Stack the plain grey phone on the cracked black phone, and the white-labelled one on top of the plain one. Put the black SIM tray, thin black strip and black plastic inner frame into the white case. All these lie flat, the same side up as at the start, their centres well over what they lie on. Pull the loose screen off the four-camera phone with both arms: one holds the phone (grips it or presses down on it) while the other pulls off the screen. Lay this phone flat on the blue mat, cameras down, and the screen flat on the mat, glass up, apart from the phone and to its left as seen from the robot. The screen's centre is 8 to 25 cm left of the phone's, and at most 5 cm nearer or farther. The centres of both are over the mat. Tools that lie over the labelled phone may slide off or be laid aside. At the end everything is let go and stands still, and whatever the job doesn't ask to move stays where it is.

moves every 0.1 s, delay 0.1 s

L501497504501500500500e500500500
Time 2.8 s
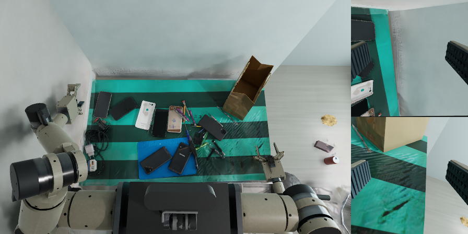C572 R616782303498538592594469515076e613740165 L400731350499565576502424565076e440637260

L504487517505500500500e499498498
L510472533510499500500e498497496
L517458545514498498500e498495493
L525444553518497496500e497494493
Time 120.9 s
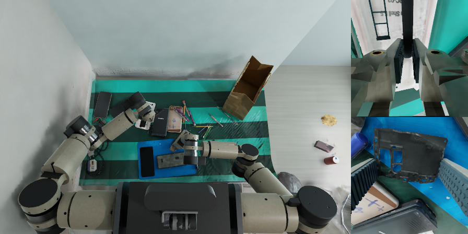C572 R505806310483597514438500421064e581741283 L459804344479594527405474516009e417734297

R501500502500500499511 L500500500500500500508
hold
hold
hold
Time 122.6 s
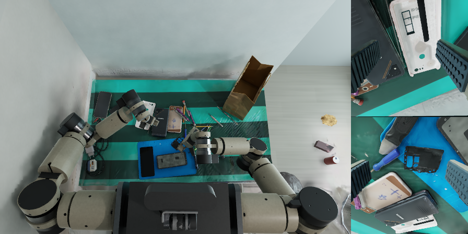C572 R516792309483598514439501421075e588739288 L467790336494597525410484541060e413731300

hold
R506498499e505503499
R522493496500499500500e515511498
R541488495e526518495
R552487496e531522492
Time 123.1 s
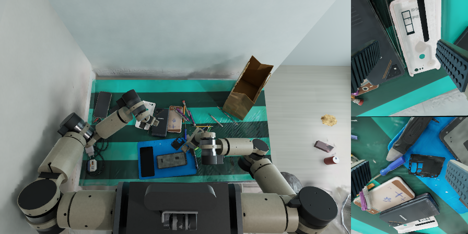C572 R523790308483598514439501421075e592741288 L467790336494597525410484541060e413731300

R550489498500501501500e528520490
R534493499e519513493
R513497500e507504498
R502499500
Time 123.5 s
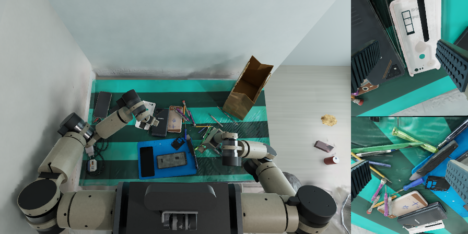C572 R540786307483598514438501421075e602748284 L467790336494597525410484541060e413731300

hold
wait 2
L525509483498507497500e511506495
L580525442495522492500e537517481
L616528407493531488500e556520469
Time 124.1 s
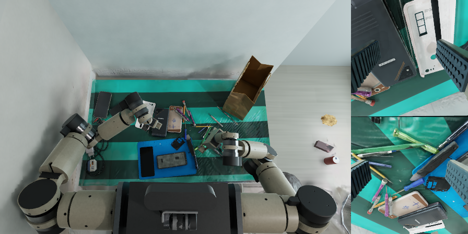C572 R540786307483598514438500421075e602748284 L477793330500597523414488550060e416733298

L593514418494525489500e546513473
L539503462498511495500e520505487
L507501492
hold
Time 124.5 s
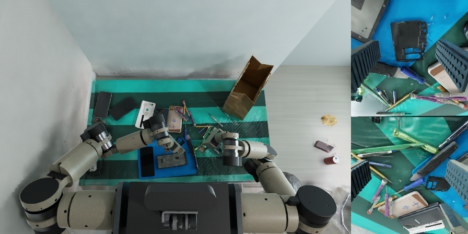C572 R540786307483598514438500421075e602748284 L506799304517597515431501572060e431738289

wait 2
L501503502500499500500
L503506503
L503507503500499500500
L503506503
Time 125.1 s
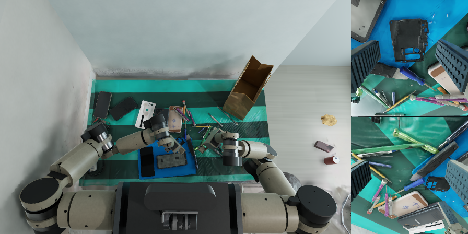C572 R540786307483598514438500421075e602748284 L506800305516597515430500571060e431738289

L502506503499499501500
L501503501
L501502501
L502504502
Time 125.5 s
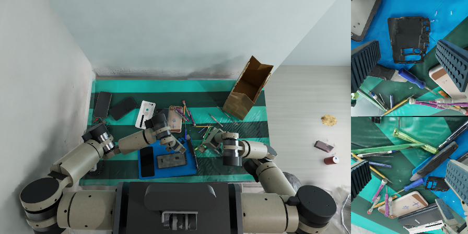C572 R540786307483598514438500421075e602748284 L507802306515598515429501570060e432738288

L502504502500499500500
L502503502
L502503502
L501503501
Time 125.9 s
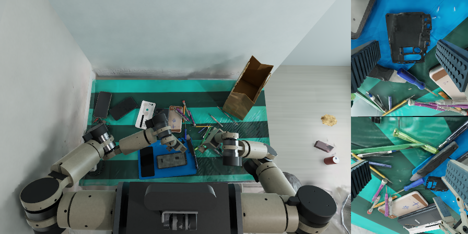C572 R540786307483598514438500421075e602748284 L508804307515598515428501570060e433738288

L501503501
L501503501
L501502501500499500500
L501502501
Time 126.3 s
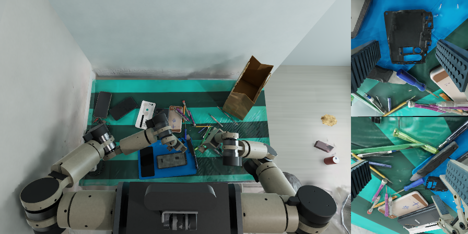C572 R540786307483598514438500421075e602748284 L508805307515598515428501569060e433738287

L501502501
hold
L500501500
L500502500e498497503
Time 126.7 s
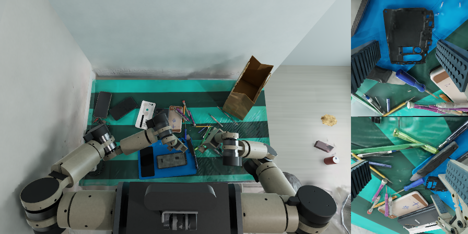C572 R540786307483598514438500421075e602748284 L509805308515598515427501569060e434738287

L500503500e498497503
L499502501
L500502500
hold
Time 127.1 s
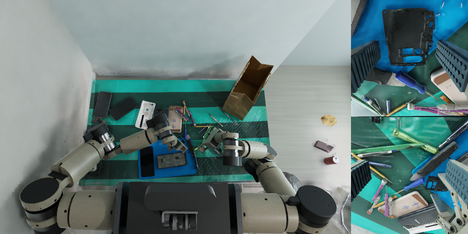C572 R540786307483598514438500421075e602748284 L509806308515598515428501569060e433737288

L500501500500500500490
L500501500500500500490
L500501500500500500492
hold
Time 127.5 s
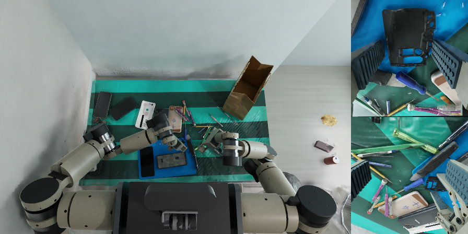C572 R540786307483598514438500421075e602748284 L509807308515598515428501569052e433737288

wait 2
L500500500500500500494
L500499500500500500494
L500499500500500500491
L500499500500500500492
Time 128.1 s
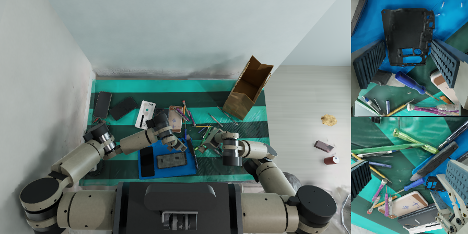C572 R540786307483598514438500421075e602748284 L509806308515598515428500569049e433737288

L500499500500500500479
L500500500500500500481
L500500500500500500482
L500500500500500500482
